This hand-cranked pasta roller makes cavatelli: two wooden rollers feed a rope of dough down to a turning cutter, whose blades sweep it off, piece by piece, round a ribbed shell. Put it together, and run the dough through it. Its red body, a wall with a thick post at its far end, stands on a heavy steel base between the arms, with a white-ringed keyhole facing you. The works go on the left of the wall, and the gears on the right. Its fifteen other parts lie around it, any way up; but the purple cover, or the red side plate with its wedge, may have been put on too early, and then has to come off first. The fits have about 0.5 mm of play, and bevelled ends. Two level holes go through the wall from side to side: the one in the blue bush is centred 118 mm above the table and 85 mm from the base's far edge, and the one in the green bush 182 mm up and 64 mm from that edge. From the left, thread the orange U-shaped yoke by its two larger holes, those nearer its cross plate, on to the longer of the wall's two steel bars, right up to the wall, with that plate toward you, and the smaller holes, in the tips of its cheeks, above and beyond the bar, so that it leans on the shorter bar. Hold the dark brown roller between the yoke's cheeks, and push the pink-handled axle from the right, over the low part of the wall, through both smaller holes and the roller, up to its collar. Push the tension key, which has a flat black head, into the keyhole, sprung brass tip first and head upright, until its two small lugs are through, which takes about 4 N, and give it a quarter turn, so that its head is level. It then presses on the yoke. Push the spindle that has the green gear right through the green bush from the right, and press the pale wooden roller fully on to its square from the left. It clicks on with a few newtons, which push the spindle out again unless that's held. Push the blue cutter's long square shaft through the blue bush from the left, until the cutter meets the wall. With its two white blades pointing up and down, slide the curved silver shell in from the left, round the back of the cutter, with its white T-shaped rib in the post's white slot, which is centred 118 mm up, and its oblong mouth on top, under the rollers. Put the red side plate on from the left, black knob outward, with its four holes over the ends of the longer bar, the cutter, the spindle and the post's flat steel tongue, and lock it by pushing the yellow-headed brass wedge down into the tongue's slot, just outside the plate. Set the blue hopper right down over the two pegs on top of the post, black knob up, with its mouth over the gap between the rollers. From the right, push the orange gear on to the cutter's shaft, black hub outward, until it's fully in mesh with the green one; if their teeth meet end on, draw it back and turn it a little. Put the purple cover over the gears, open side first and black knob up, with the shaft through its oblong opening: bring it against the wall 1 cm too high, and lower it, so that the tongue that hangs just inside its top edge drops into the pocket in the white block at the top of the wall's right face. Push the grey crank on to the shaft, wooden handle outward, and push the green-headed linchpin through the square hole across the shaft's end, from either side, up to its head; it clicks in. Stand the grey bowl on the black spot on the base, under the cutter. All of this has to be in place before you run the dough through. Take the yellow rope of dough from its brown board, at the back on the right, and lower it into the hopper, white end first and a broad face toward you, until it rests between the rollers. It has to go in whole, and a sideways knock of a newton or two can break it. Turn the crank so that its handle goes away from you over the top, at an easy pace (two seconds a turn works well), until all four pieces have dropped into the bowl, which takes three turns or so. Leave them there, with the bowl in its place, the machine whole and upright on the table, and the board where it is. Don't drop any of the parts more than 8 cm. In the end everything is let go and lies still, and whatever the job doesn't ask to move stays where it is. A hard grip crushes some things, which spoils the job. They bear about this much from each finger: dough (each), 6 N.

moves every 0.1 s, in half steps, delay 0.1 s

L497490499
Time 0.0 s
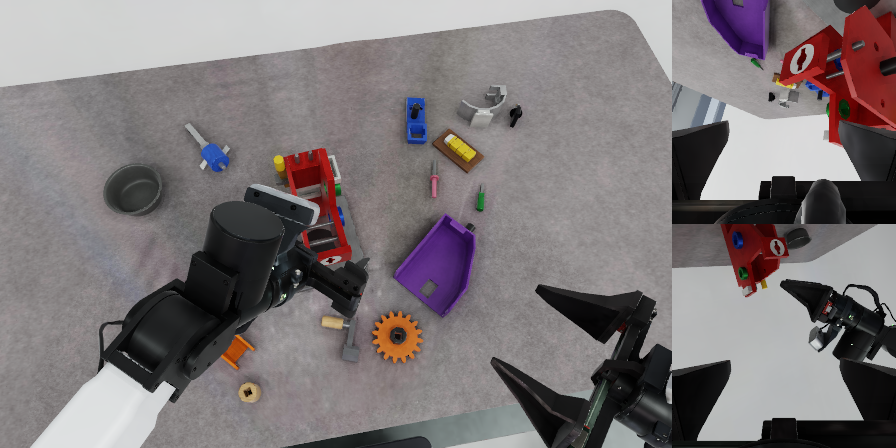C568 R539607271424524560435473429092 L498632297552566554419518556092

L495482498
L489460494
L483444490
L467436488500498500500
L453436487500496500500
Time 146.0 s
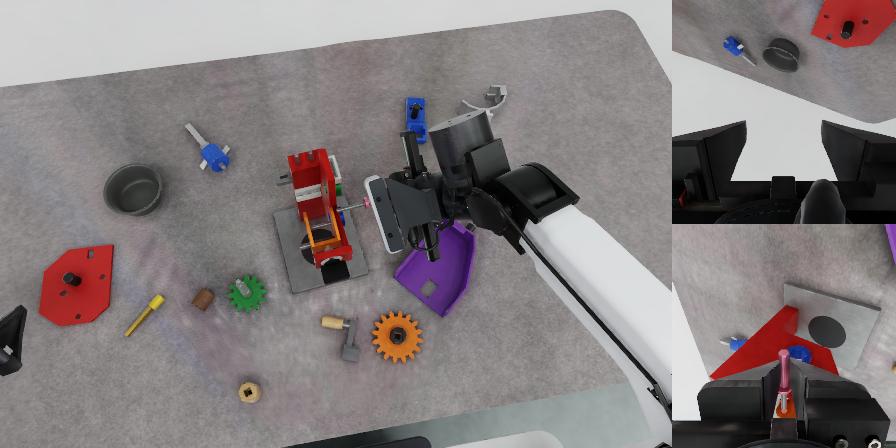C568 R513648322451579536523552417007 L403631274500560580409534475062

hold
hold
hold
hold
L509512501500504500500
L520524502501510502500
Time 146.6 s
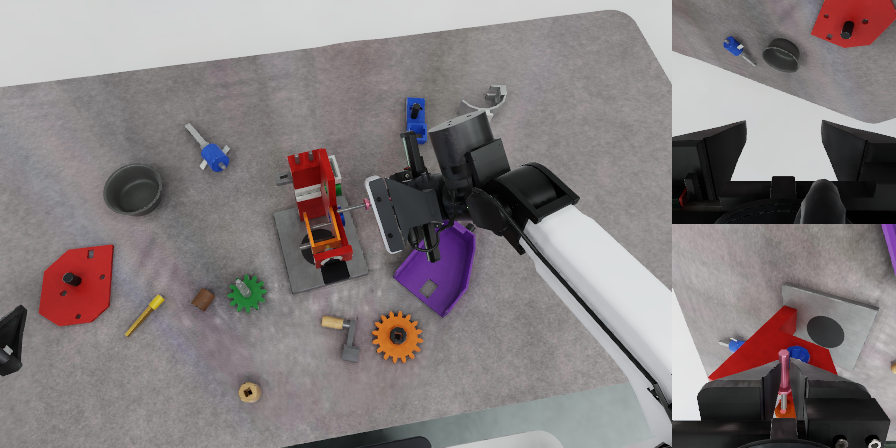C568 R514648322451580535523551417007 L404631274500560580409534475062

L535542507504518505500
L545552509508524508500
L541546509508522510500
L540544512509524511500
L541550515509526511500
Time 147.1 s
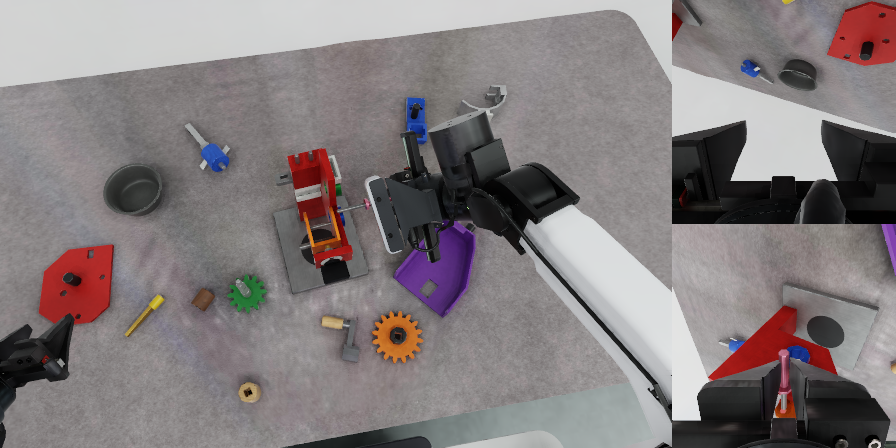C568 R514648322451580535523551417007 L412642275509558581405531489062

L540550514509526511500
L541550515512526512493
L542554517512528514493
L535544516512526512500
L536542520512526512495
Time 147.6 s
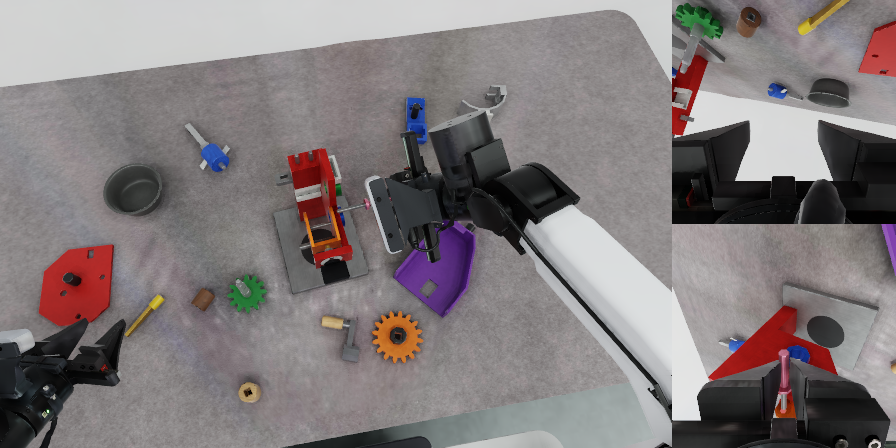C568 R514648322451580535523551417007 L421656277521555581403522510056

L542548522512528514500
L534544519511524511500
L533542521512524512500
L538546523512528514500
L536544520512524512500
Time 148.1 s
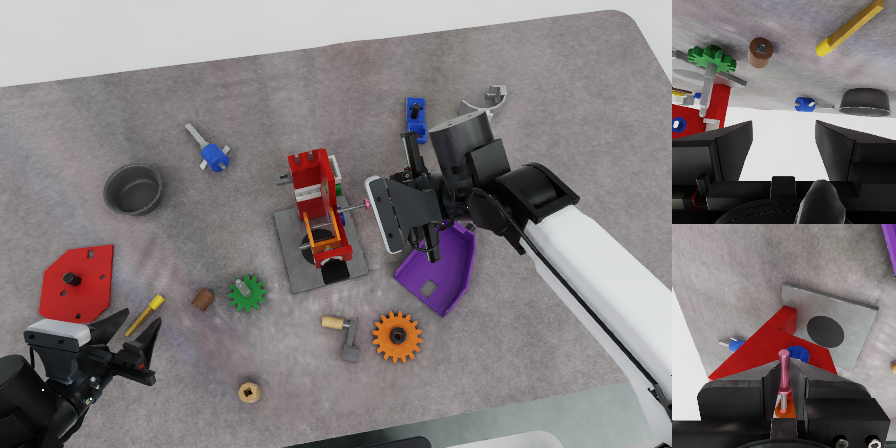C568 R514648322451580535523551417007 L429668282532552579405512530051

L530536516511520511500
L526530515510518509500
L524530512507516506500
L521524509505514507500
L518520506504512505500
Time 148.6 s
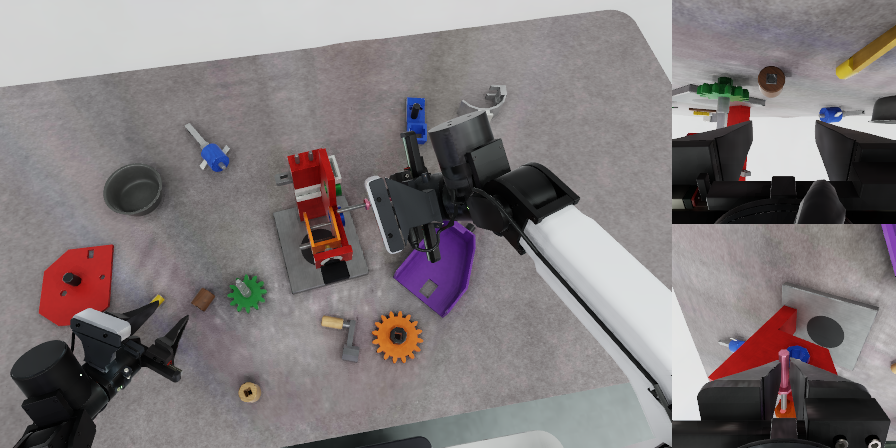C568 R514648322451580535523551417007 L435678285540550577410504544051

L513514501503508503500
L511510500503508501500
L513512499503508501500
L514514498501508502500
L513514501503506501500
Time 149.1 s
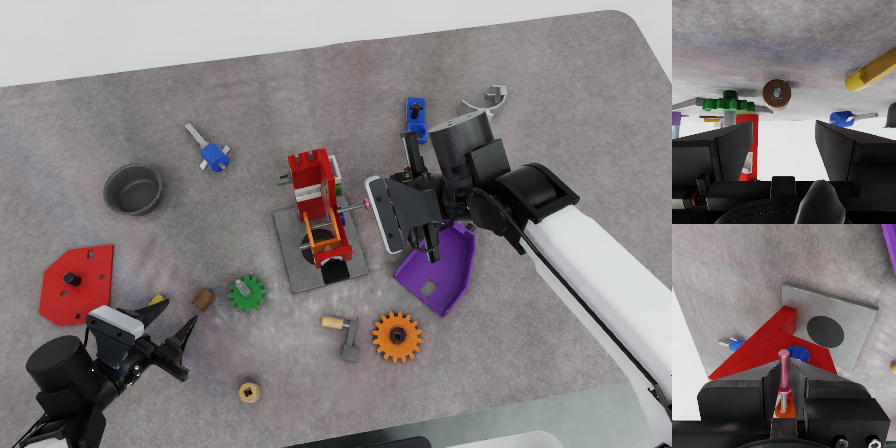C568 R514648322451580535523551417007 L438681287543550575413500549051

L513516499501506502500
L508510499
L505504496
L503502497
L503502497
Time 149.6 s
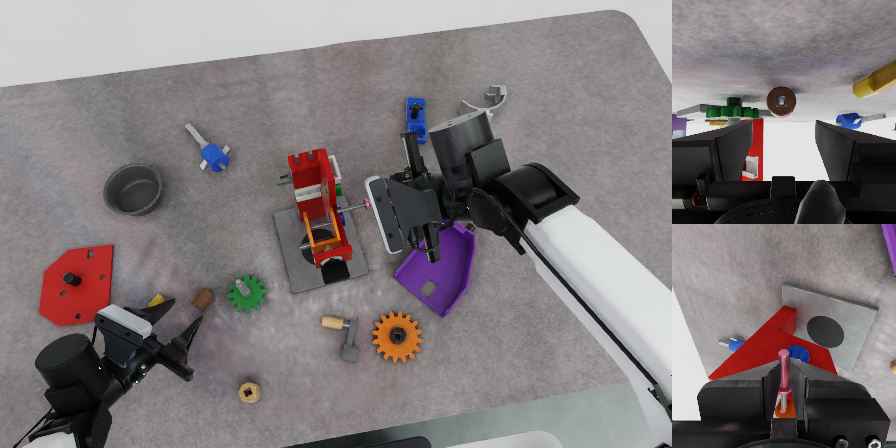C568 R514648322451580535523551417007 L439683287544550575414499551051

L503502497
L503502497
L503502497
L503502497
L503502497
L502502499
L502502499
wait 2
L504504505
L506506508
L508510520
L509510531
L504506526
L503504523
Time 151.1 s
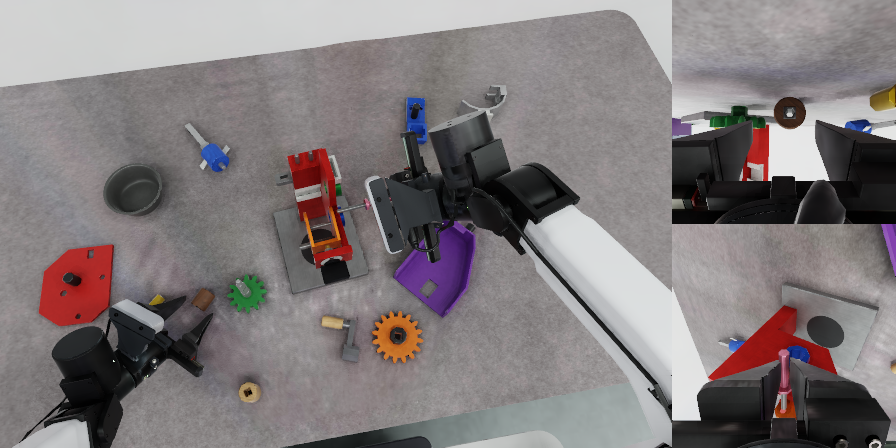C568 R514648322451580535523551417008 L442686289546550573415500553051

L502506521
L502504521
L501502517
L501502517
L501504517
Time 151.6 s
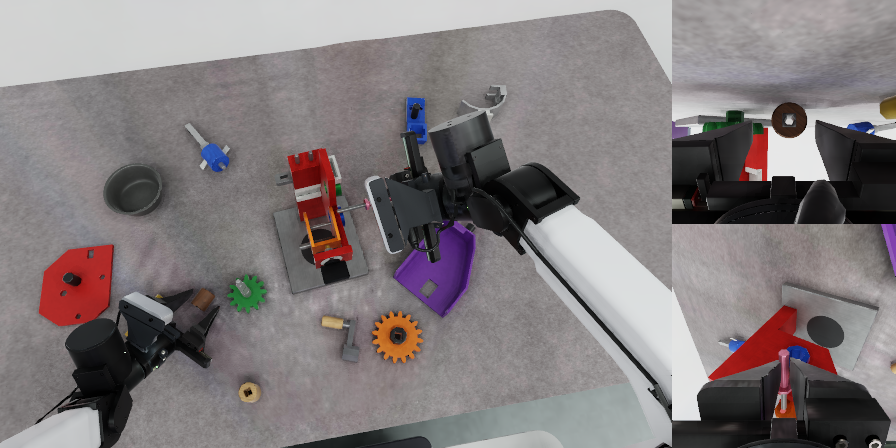C568 R514648322451580535523551417008 L444688292546550573415500553051

L500502515
L497500514
L496500512
L496500510
L496498506
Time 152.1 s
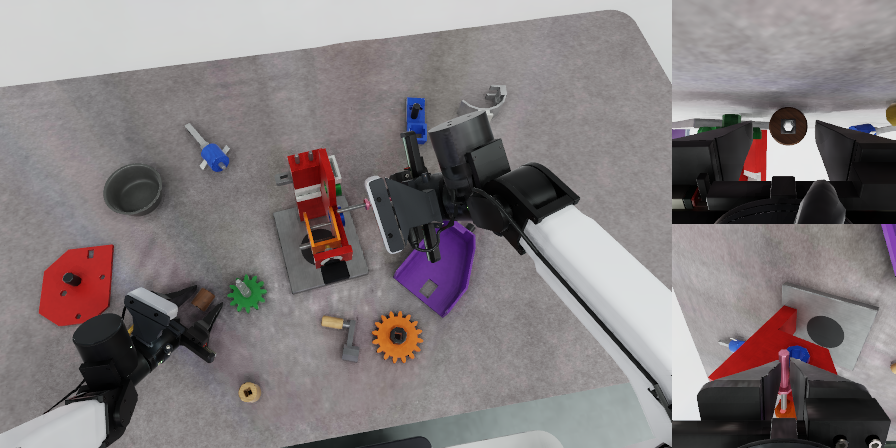C568 R514648322451580535523551417008 L445689294546550573415500553051

L496498506
L496498506
L494498507
L495498504
hold
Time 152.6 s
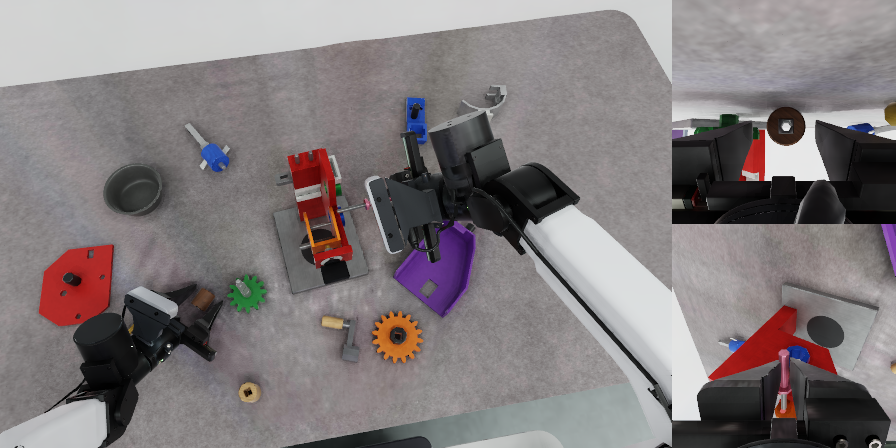C568 R514648322451580535523551417008 L444689295545550574415499552051

hold
hold
L498500501502500499460
L500500500502500499460
L502500499500500500464
L501500497499500498473
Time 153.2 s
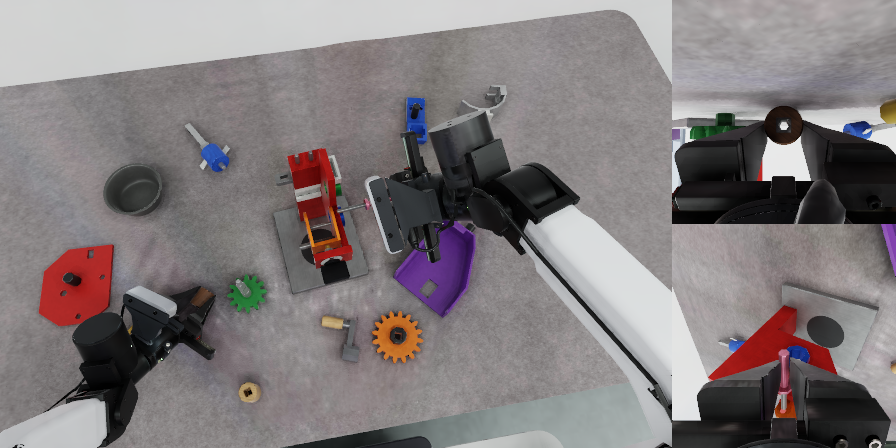C568 R514648322451580535523551417008 L444689295544549575414499551027

L501502497499500498473
L501502497500500500473
hold
hold
hold
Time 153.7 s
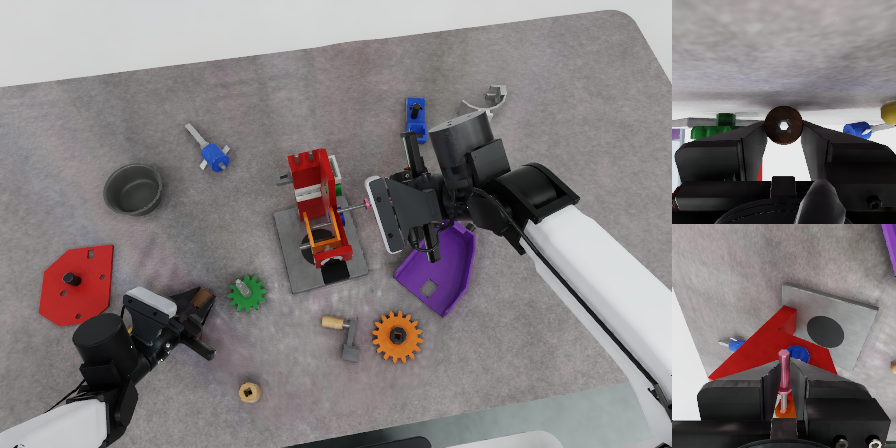C568 R514648322451580535523551417008 L444689295544549575414499551027

hold
L502492499
L503486501
L501470502497502499490
L501458502497502497490
L503442501494506490490
L507438497488510481490
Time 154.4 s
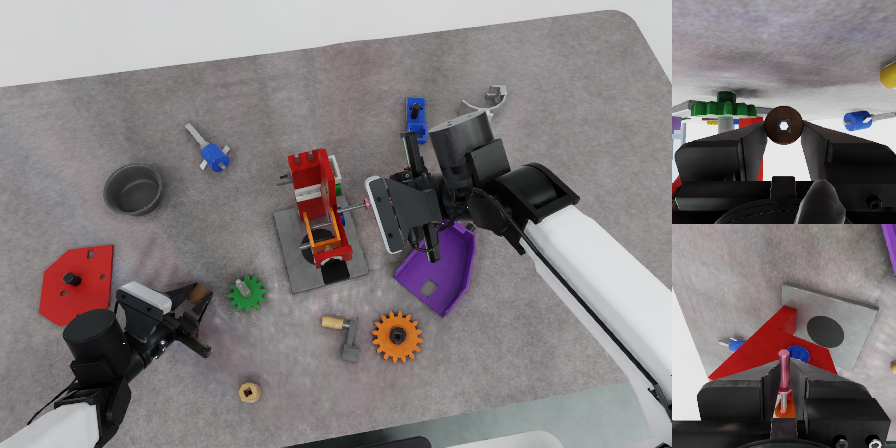C568 R514648322451580535523551417008 L444680295546549574415501553027

L512430497483514475490
L516426496479516470490
L517422493476516469490
L518420490475516467490
L521416487475516467490
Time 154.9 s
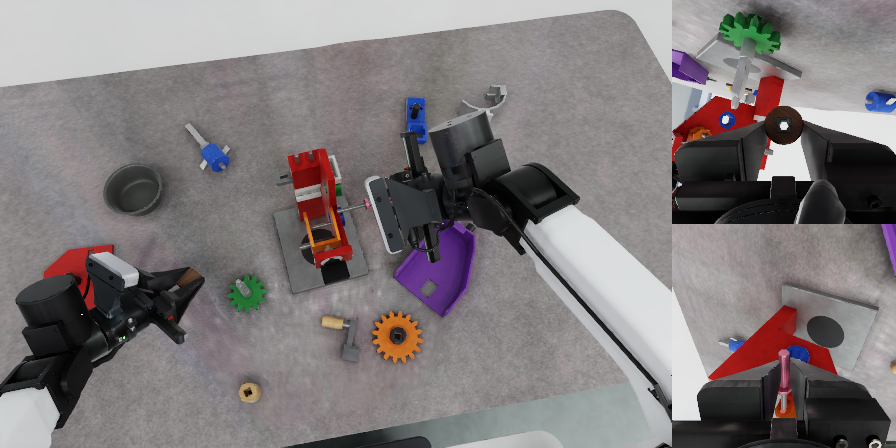C568 R514648322451580535523551417008 L446663296562547563423524559027

L522414484475516467490
L525410481476516469490
L526408479475516467490
L527412476476514469490
L526414474479514470490
